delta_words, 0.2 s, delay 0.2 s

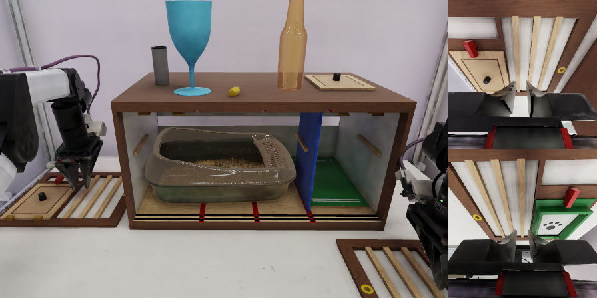R 354 377 359, 0 100 5, 100 0 0, 27. L -352 374 656, -1 98 18, 100 1 0, 26. Camera 425, 0 40 92, 100 0 0

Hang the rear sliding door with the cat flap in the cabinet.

R down 1 away 2 tipaway 0 close 1 L left 1 down 1 away 1 tipaway 0 open 1
